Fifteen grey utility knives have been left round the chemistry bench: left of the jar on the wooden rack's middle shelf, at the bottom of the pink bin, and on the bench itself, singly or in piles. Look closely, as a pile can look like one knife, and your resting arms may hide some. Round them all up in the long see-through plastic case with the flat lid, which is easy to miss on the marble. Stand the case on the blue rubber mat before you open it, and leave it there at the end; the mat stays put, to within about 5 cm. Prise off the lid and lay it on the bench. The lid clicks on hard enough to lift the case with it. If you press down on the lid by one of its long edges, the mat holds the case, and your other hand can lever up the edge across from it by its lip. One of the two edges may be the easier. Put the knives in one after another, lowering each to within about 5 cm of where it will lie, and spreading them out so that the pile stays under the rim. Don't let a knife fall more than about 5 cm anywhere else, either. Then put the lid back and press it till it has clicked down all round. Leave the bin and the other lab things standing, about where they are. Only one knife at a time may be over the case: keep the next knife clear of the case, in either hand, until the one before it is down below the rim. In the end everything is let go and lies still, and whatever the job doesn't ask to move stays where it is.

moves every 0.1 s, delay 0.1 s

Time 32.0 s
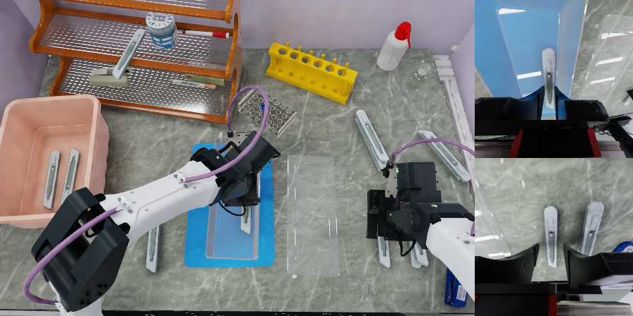C565 R577709305502594533600500493048 L500705323516593534599486494022

R500500500500500500460 L500499501501500500505
R499497499500500500479
R499497499500500500479
R499497499500500500479
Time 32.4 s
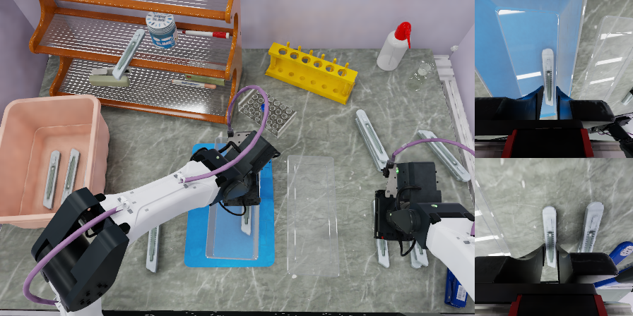C565 R577709305502594533600500493022 L500705323516592535599485494027

R500497499
R500497499 L495483500
R500497499 L490466500
R499497499 L479448496500500501527
R499497500 L471430493501499501527
R499480501 L452441485502499502520
R499463502 L434462477501498505500
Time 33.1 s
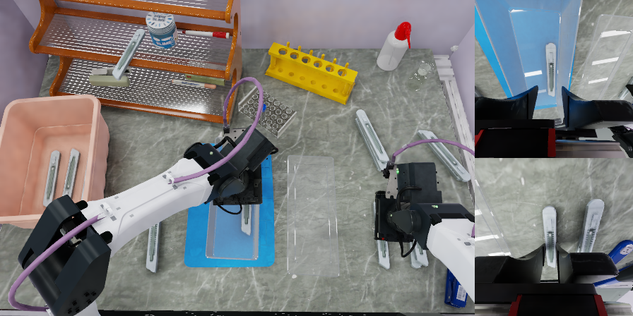C565 R577709304502595532600500493022 L497695321516593535599486494053

R486444506 L418489469499498509500
R473433511502501502490 L411508463496498512500
R451449509500501503490 L413512465497498513500
R437468505497502505490 L416510467499499512500
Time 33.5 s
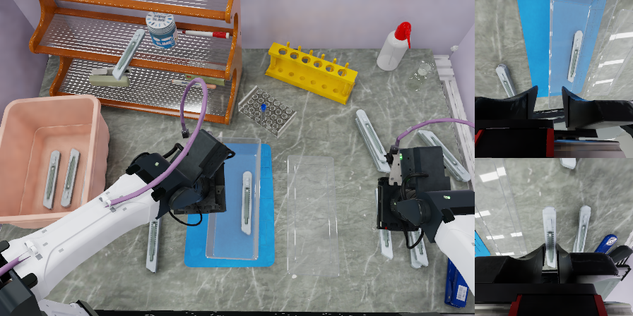C565 R574695307502593537600500495022 L480689314513593536599488497054

R428487504495504505490 L421513470500499511500
R426496508495505505490 L425519471500500511500
R425496515497507505490 L445525479499501509500
R424494519500508505490 L464529487500502507500
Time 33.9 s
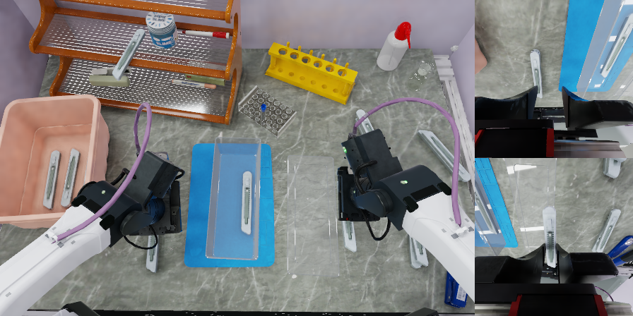C565 R550687310495594534600505501022 L454694304503594535600496502054

R422493521501508506490 L483519498501503504500
R421494521502507506490 L491510503502502503500
R421495520501507506490 L494501506503501502500
R422495520501506505490 L494500505502500502500
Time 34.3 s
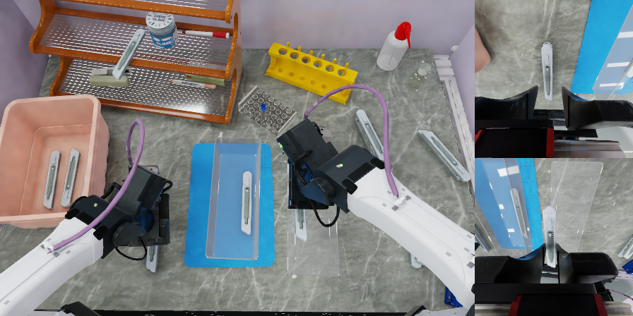C565 R526686315491594534600510500022 L449700302501594534600499500054

R422496520501506505490 L493500503
R422498518501505505490 L492501502
R435515514500505504490 L493501501
R449531511500504502490 L495501501
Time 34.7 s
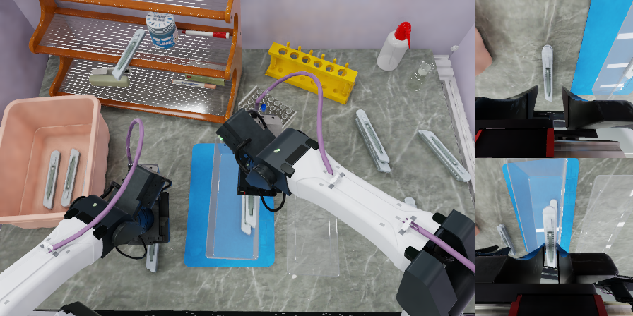C565 R504684321487593535599515498022 L449700302501594535600499500054

R469547507499504500490 L497501499
R477553509501504501490 L498501499
R479543510503503503490 L499501499
R481538508504502503490
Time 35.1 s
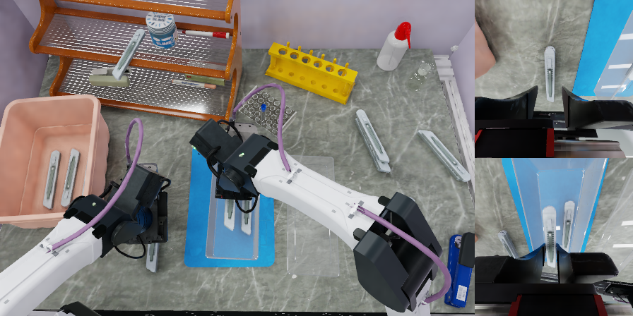C565 R492696323488594532599514496022 L448700303499594535600501500054

R484526506503502502490
R487517506503501502490
R492512504
R494509504
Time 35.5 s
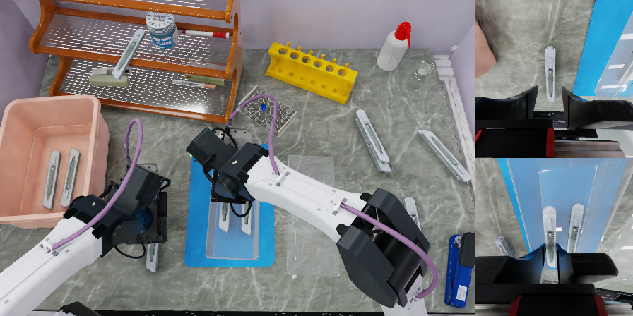C565 R489702324487593534599516496022 L447700303499594535600501500054

R496509503
R496510502
R497510502
R498508500
